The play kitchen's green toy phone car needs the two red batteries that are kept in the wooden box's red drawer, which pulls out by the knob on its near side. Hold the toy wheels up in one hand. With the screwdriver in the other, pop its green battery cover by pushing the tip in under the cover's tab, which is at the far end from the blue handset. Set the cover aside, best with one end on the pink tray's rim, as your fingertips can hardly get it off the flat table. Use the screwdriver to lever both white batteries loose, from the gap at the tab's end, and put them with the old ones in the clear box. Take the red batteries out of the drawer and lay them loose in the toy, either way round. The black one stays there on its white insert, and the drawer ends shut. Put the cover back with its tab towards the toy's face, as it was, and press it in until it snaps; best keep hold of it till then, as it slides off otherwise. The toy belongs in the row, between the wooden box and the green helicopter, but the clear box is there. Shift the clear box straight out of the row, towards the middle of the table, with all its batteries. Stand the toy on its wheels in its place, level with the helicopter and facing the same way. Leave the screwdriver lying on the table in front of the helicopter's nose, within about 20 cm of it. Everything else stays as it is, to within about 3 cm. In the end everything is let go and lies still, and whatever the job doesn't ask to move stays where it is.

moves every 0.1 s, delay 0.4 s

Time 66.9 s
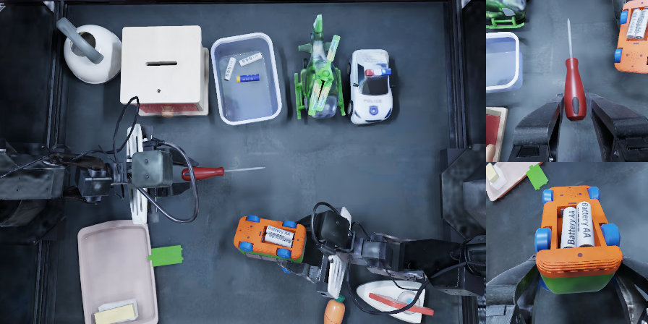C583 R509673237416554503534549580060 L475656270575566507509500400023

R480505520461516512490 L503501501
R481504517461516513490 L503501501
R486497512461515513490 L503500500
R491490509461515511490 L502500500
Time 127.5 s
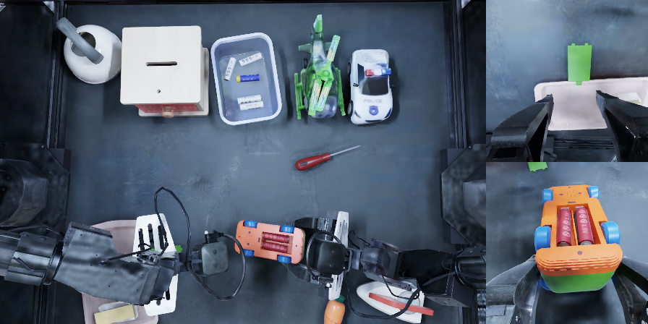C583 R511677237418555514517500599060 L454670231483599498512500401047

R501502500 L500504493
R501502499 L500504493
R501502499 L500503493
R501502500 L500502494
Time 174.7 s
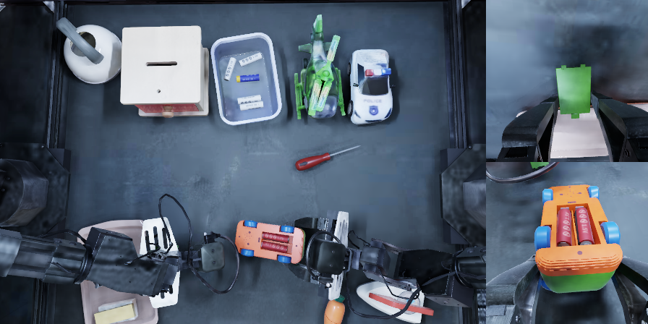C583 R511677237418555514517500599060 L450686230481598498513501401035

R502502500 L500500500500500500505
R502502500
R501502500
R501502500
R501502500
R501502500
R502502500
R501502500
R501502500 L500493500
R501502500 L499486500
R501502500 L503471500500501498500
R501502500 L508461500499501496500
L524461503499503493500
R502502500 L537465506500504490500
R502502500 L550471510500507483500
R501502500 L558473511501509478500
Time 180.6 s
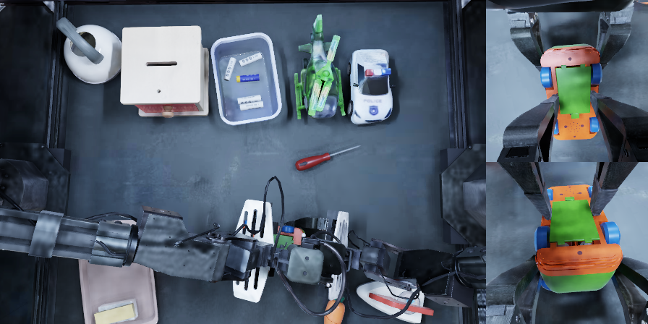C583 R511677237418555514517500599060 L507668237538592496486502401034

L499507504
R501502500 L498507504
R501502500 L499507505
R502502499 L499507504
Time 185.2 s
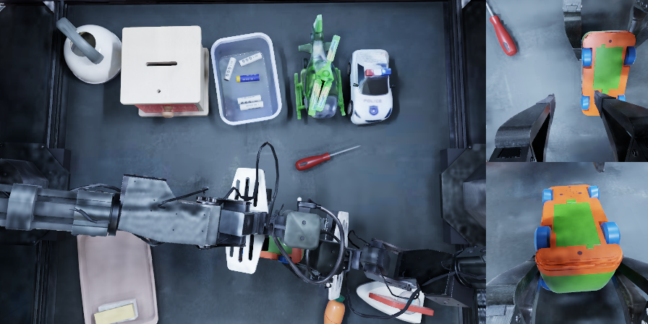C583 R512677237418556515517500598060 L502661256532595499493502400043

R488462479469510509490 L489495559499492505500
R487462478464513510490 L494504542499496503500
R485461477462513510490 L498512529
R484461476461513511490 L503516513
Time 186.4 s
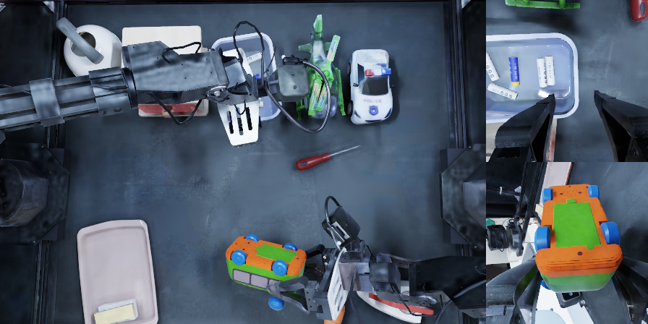C583 R506655223411545495542587526060 L496665298519598503515500401043

R488476478461514514490 L500500496
R489479481460515514490 L500500497
R490481484459516514490 L500499497
R492482487459516514490 L501499498
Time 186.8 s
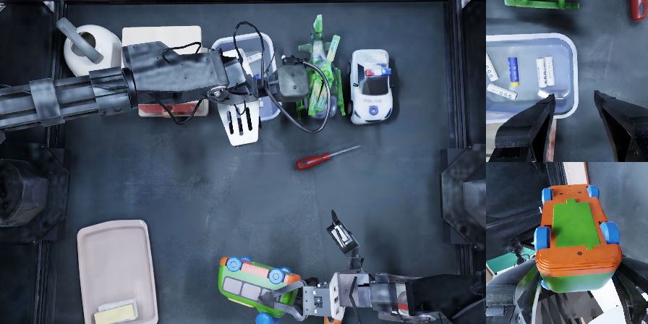C583 R501649217405531495531591471060 L496665297519598503515500401043

R494483490459516514490 L500499499
R496484494460516514490
R498485496460516514490
R499486498465514512490
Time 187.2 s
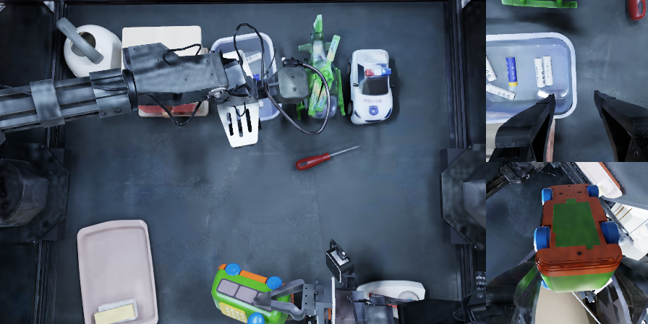C583 R498647213401517504508565425060 L496665297519598502514500401043

R500487497470512511490
R500487497479509509490
R500488496485506507490
R500488494492502505490
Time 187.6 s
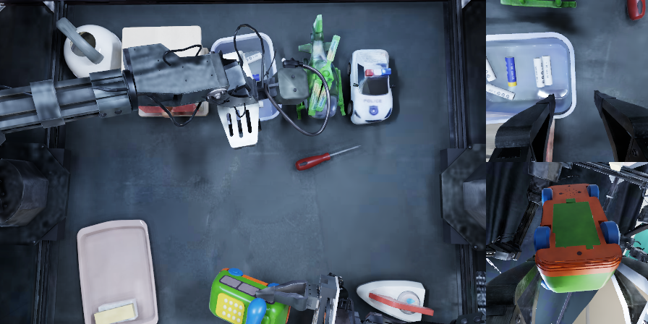C583 R498646214402508520481517403060 L496666297519598502514500401043

R499488494496500504490
R499488493498499503490
R499488493498499503490
R499487493499499503490
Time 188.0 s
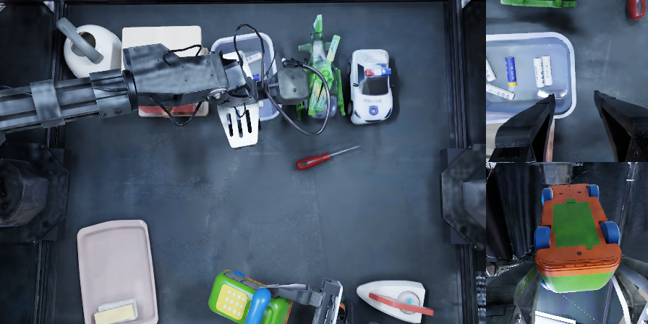C583 R498646215404508527473501404060 L496666297519598502514500401043

R499487493499499504490
R499489494499499503490
R500492496
R500494498
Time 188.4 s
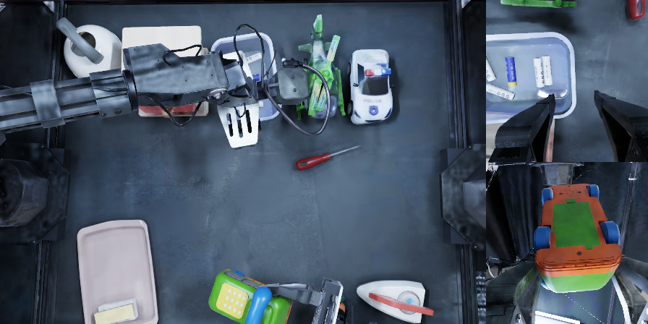C583 R498646215404508527473500404060 L496666297519598502514500401043

R500495499
R500496500
R500496500
hold
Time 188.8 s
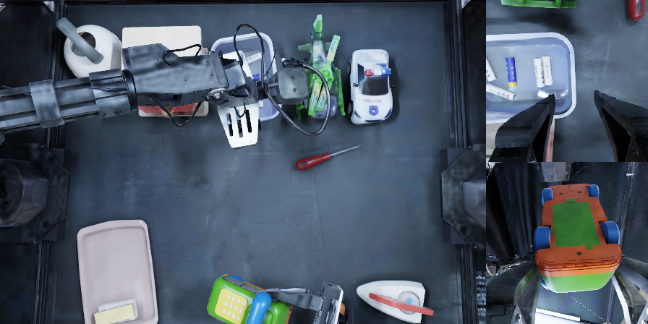C583 R498644213404506526474499403060 L496665297519598502514500401043

hold
hold
hold
L502509500500500500483
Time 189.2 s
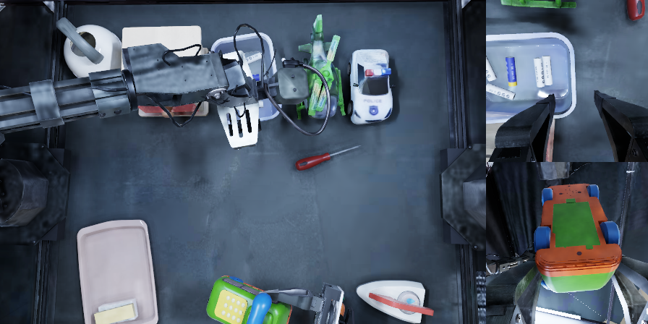C583 R498643213404505526474498403060 L496665297519598502514500401043

L504518500500500500483
L505530500500500500491
L505539500
L503537500
L502532499
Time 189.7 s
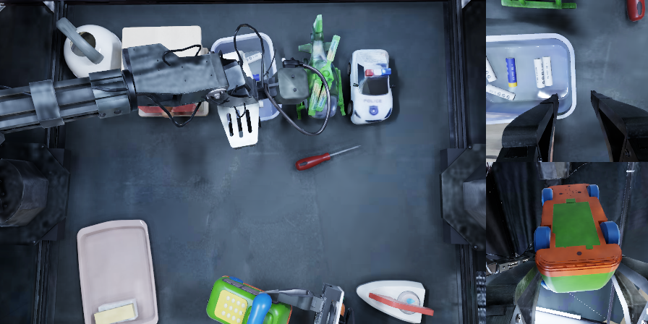C583 R498643213404505526474498403060 L497666297520598503514500401027

L500522499
L499515499
L498511499
L498510500
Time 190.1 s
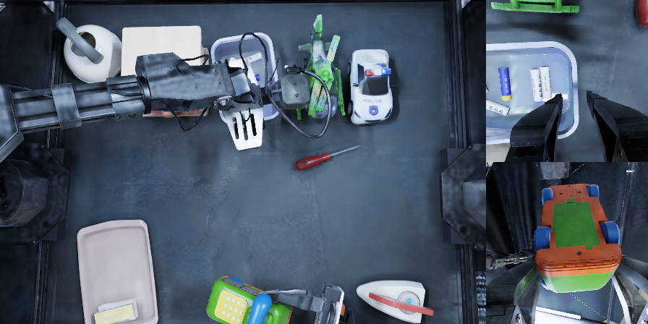C583 R498643213404505526474498403060 L499675297521598503514500401027

L497511500
L498510500
L499507499
L499504500
hold
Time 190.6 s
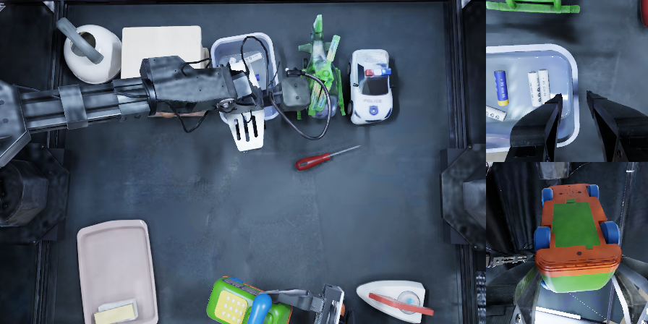C583 R498643213404505526474498403060 L499677297521598503514500401027

hold
hold
hold
L500500500500500500473
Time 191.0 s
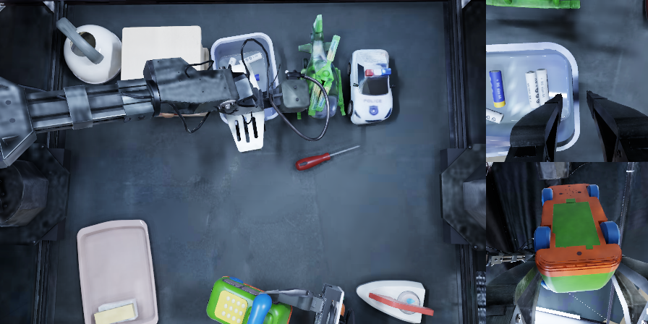C583 R498643213404505526474498403060 L498679297519598503514500401027

L500500500500500500473
L500500500500500500487
hold
hold
hold
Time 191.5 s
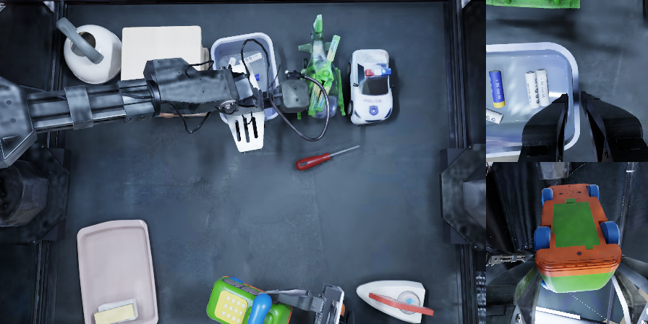C583 R498643213404505526474498403060 L498679297519598503514500401003

L500500493
L500500486
L500500471
L500500457
L500500447
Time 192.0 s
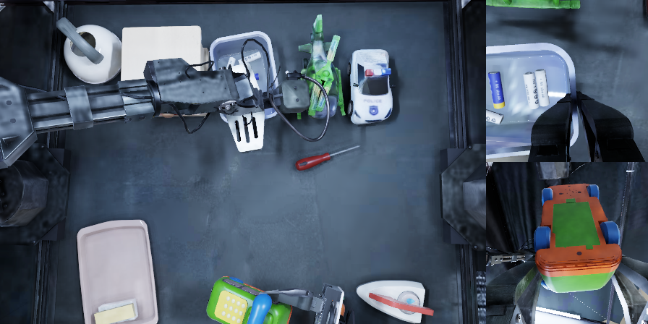C583 R498643213404505526474498403060 L498679297519598503514500401003

L500500445
L499500446
L499499447
L499500447
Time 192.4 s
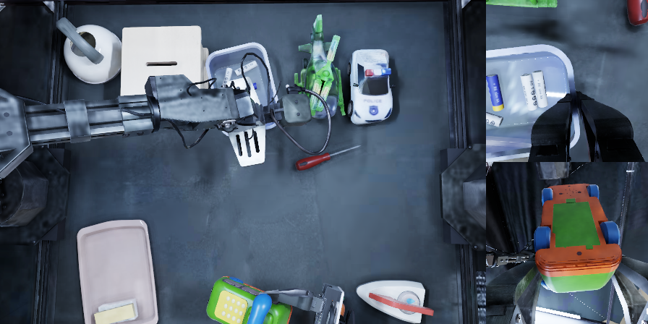C583 R498643213404505526474498403060 L499679286520598503515500401003

L498500448
L499499453
L499499459
L498500469
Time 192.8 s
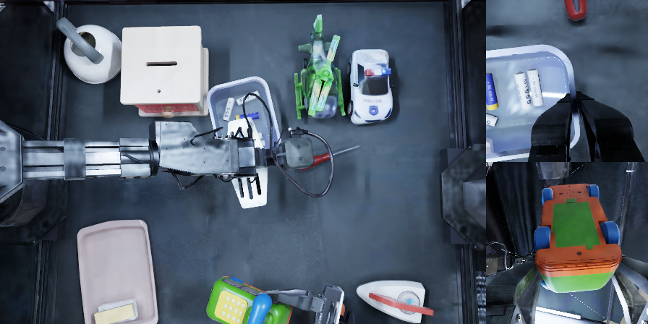C583 R498643213404505526474498403060 L500679269520598503515500401003

L499500477
L500500487
L501500493
L501499497
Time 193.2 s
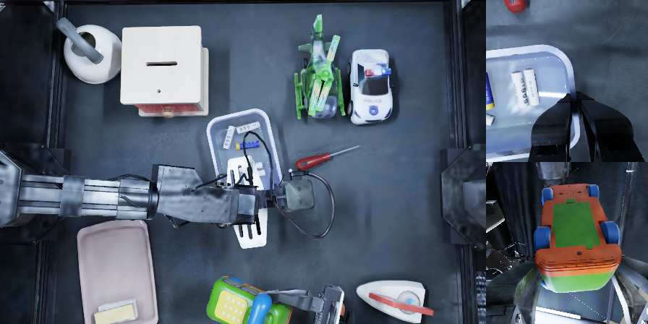C583 R498643213404505526474498403060 L499679254519598502514500401003

L501499497
L502499497
L502499497
L501500498
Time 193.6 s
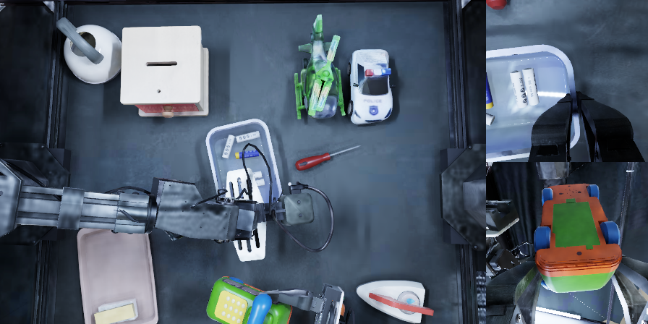C583 R498643213404505526474498403060 L499679252519598503514500401003

hold
hold
hold
hold
hold
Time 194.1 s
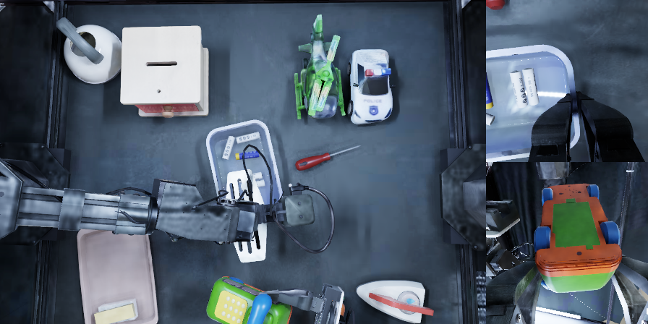C583 R498643213404505526474498403060 L499679251519598502514500401003

hold
L500491500500501500540
L500483500500501500540
L501464501500500500540
L502445503500500499531
L503425504500503496518
L502415503500505494507
L496415495500509490500
L490418486500513487500
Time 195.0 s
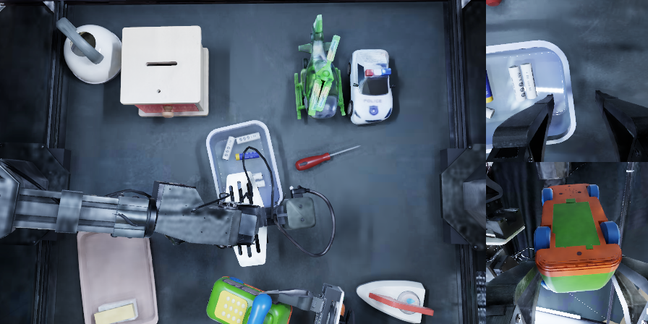C583 R498643213404505526474498403060 L498672250516599502514499401057

L481432470499517484500
L474444459499519482500
L467459452499518484500
L465470450500516486500
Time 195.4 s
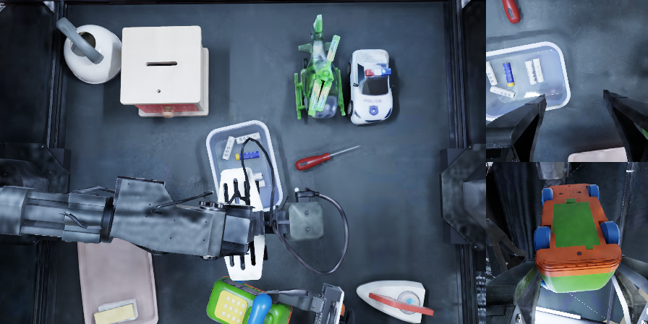C583 R498643213404505526474498403060 L497646247524597499503498400064

L469479456501511490500
L474485464501507493500
L488502477501503496500
L500516486
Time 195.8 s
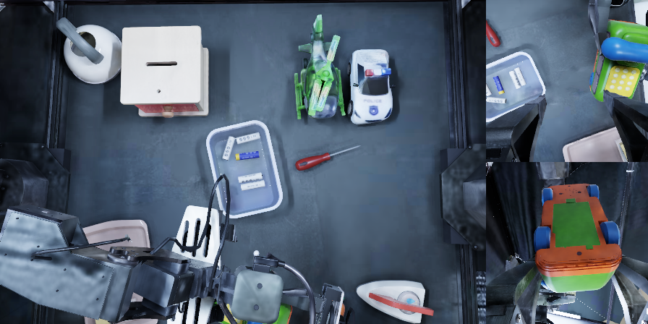C583 R498643213404505526474498403060 L488630229541591489480497402064

L508522496
L510524501
L506516503
L503510505
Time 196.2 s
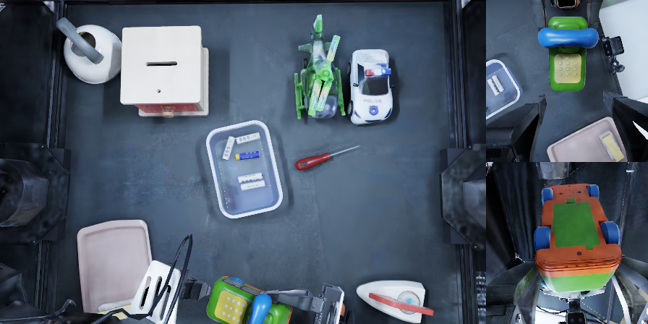C583 R498643213404505526474498403060 L482628216546588486474498404064

L501506506
L501506506
L501505506
L501504506
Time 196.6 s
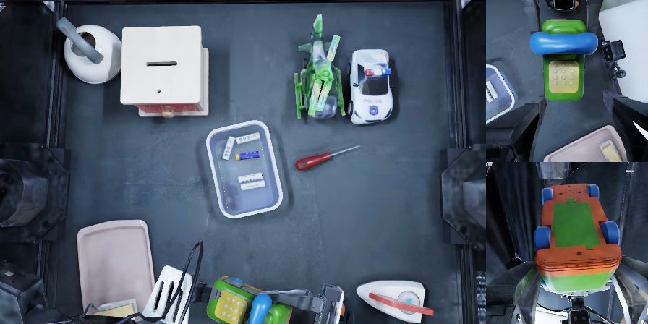C583 R498643213404505526474498403060 L484633215546588486474498404064

L501503506
L501503504
L501502503
L501500503
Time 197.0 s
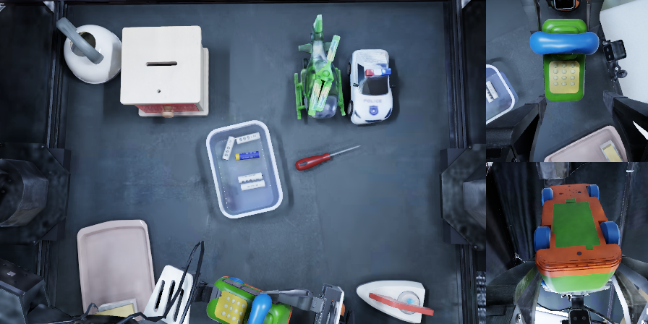C583 R498643213404505526474498403060 L484634215546588487474499404064

L500500502
hold
hold
hold
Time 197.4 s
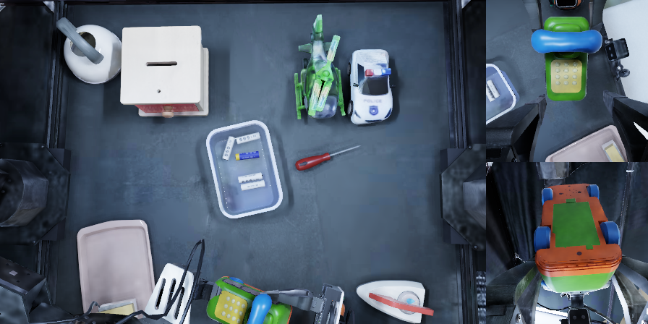C583 R498643213404505526474498403060 L484634216546588487474500403064

L502504501500503500500
L504508503501506500500
L507512504502506500500
L508513503501504500500
L508514500
L507515499
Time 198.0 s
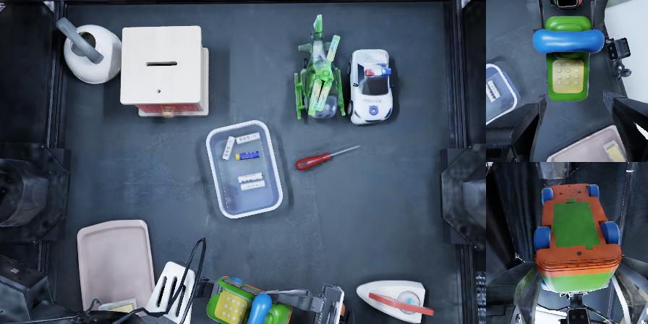C583 R498643213404505526474498403060 L485635217546588487471500404064

L507514498
L507515497
L508515497
L508516498
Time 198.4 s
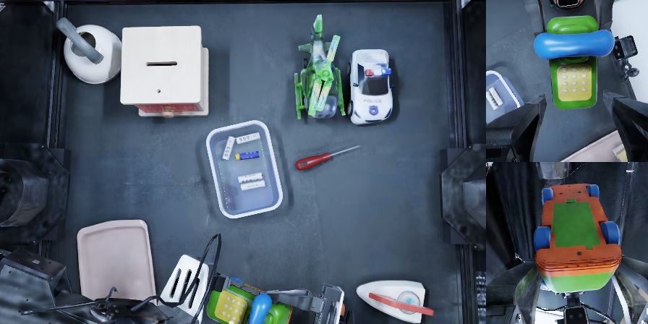C583 R498643213404505526474498403060 L488641218545588486469501405064

L509517498
L509517498
L508515499
L506511500
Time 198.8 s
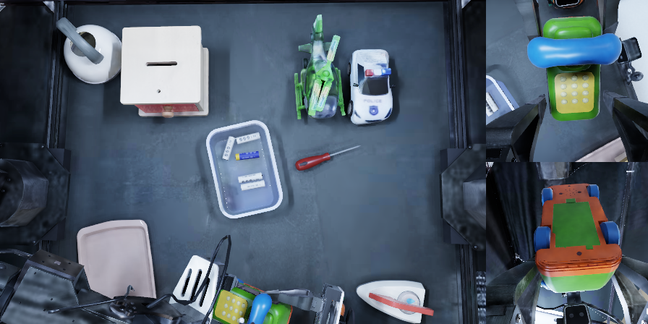C583 R498643213404506526474498403060 L490645216545588486468501405064

L504505500
L503502501
L501501502
hold
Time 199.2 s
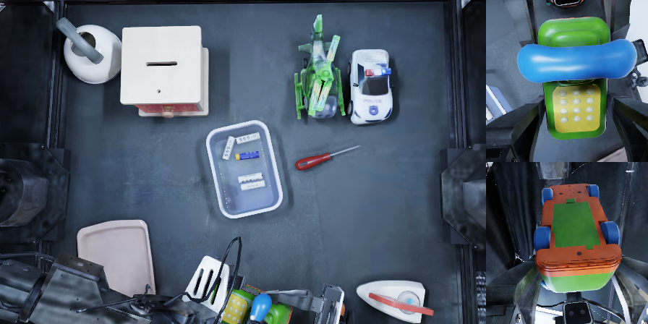C583 R498643213404505526474498403060 L492651216545588486468501405064

hold
hold
hold
L501499501501501499460
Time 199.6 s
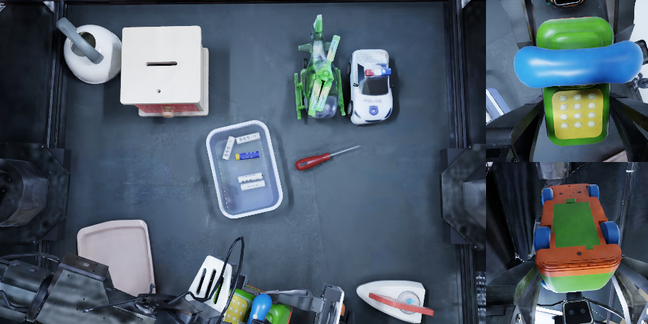C583 R498643213404505526474498403060 L493652215545588486468501405064

L501499501500500499460
L501499502500500499460
L501499501501500499460
L501499501501500500460
L501499501
L501498501
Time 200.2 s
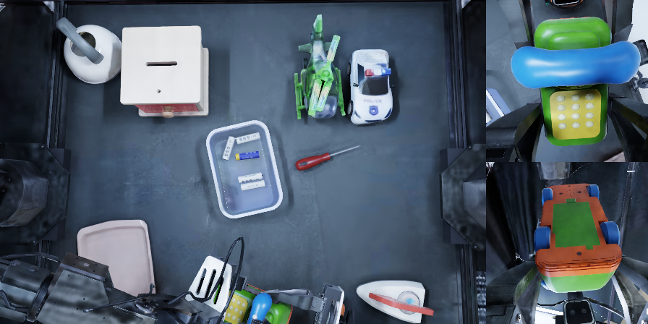C583 R498643213404506526474498404060 L493652215545588486468501405060

hold
hold
R500500499500500500514
R499500499500500500505
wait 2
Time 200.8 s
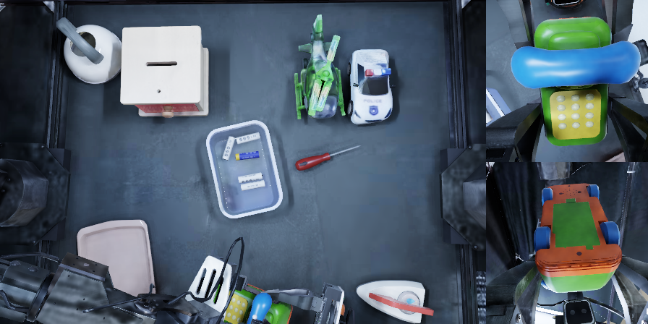C583 R498643213404506526474498404060 L493652215545588486468501405060

hold
hold
R510500497
R520500494
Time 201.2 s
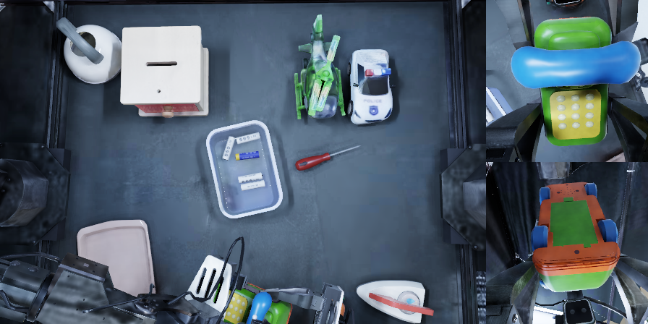C583 R498643213404505526474498403063 L493652216545588487467502405060

R538500490
R551502487
R546503488
R536504492
R519505502 L500500508
R509506508501502498500 L499500515
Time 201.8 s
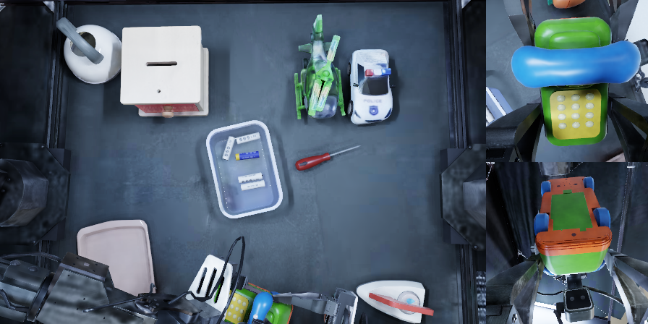C583 R507641211404504527473497404064 L493651216545588486467502405060

R504507509501502498500 L500501531499498500490
R503507508 L500499541498495500490
R503507508 L500497553497488501490
R503507508 L500497560497481502490
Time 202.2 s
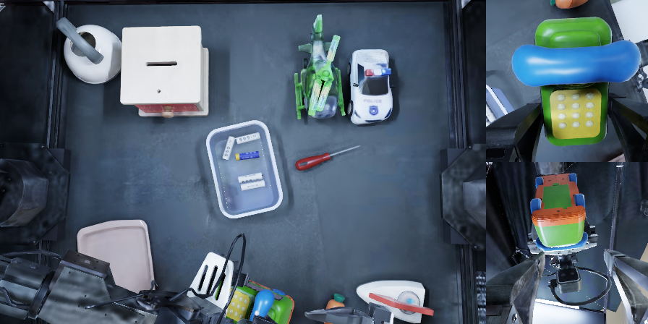C583 R515640206403504524476497403064 L494652219545588487468502405060

R502505506 L499497559496474503490
R501503503 L498497556496470504490
R500502502 L497497550496467505490
R500502502 L498497546496465505490
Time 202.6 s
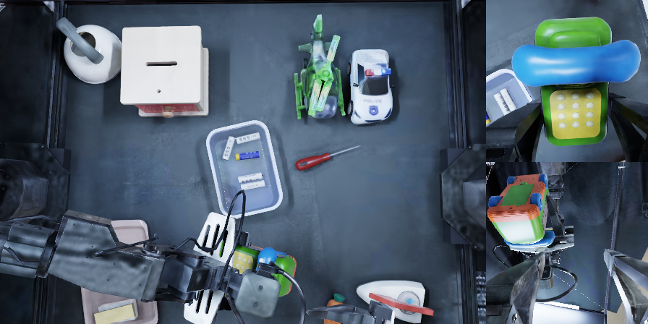C583 R515641207403505525475497403064 L495653237544589491482499402060

L501496543496464505490
L501499541496464506490
L501501540495463506490
L501501540495462506490
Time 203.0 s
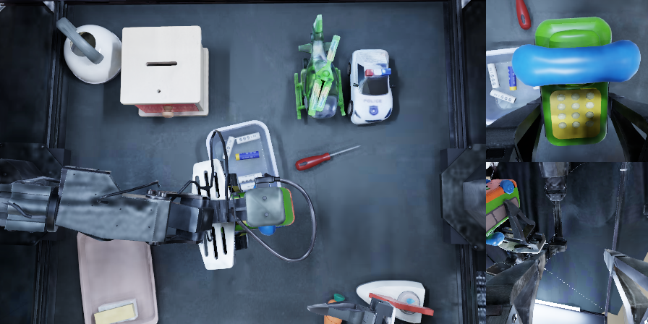C583 R516642208403505526474498403064 L494653256540592503525493403060

L501500540496462507490
L501500541496463507490
L501500544496464507490
L500501546496465506490
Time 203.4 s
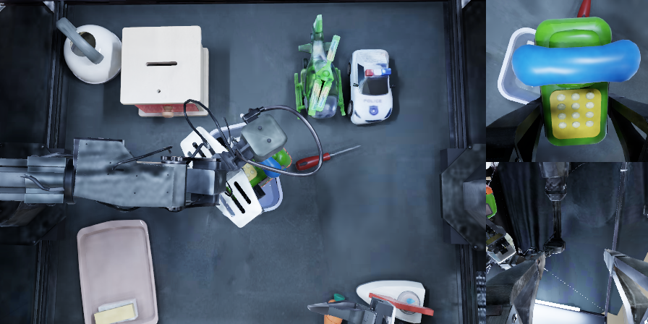C583 R516642208403505526474498403064 L495653271528595513568490428060

L500501551496467506490
L501500555496470506490
L501504555496475505490
L501509553497480503490
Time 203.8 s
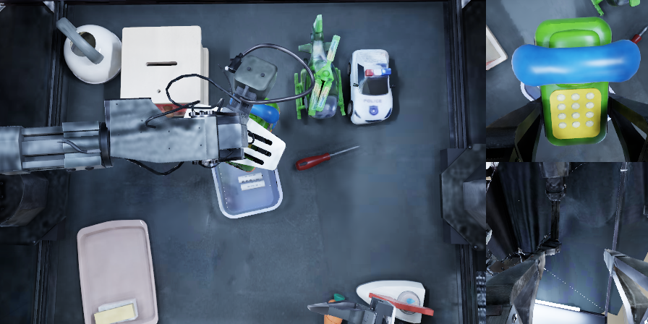C583 R516642208403505526474498403064 L495653287513598517594493468060

L501519542498488502490
L502528532499494501490
L502540518
L503549509
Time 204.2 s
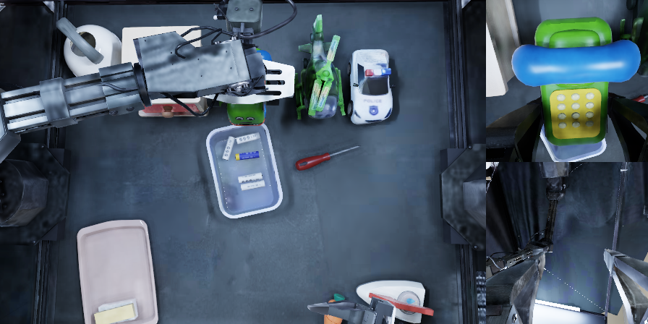C583 R516642208403505526474498403064 L496655307502599515600498501060

L500545502
L498538499
L497526499
L497520500
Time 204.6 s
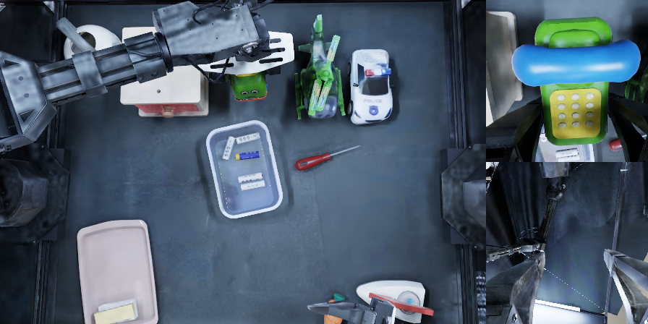C583 R516642208404505526474498403064 L497668316501599514600498508060

L497515499
L497512499
L496507498
L496504498
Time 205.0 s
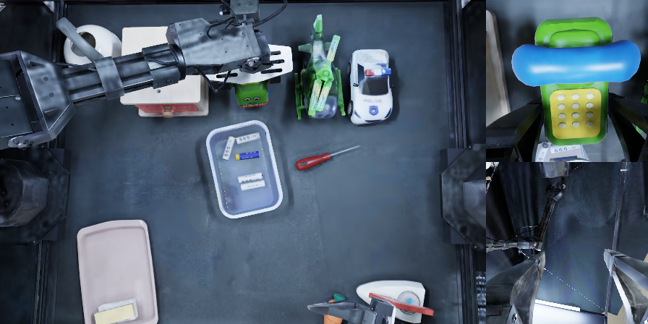C583 R516642208404505526474498403064 L497679317501599514600498507060

L496503497
L495503497
L495503497
L495503497
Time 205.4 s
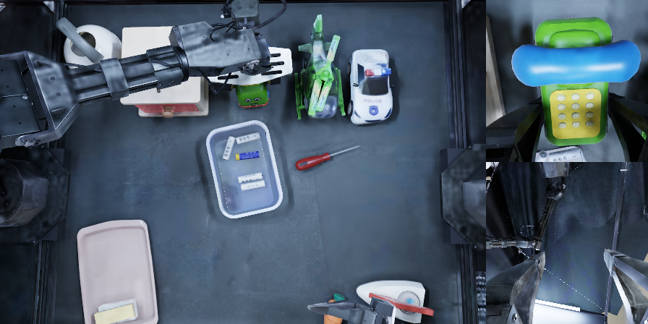C583 R516642208404505526474498403064 L498681317501599514600498507060

L497502497
L497502497
L497501498500501501514
L498501499500500501505
L500499500
L502495502500500499500
L503487501
L503477499
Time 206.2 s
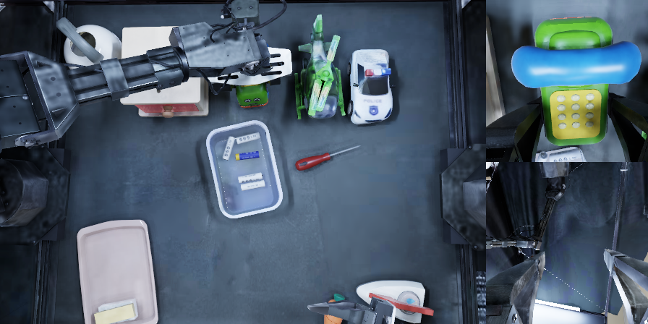C583 R516642208403505526474498403064 L497682317501599514600498507063

L503465498
L506454497
L507444495502501497500
L507440493501501497500
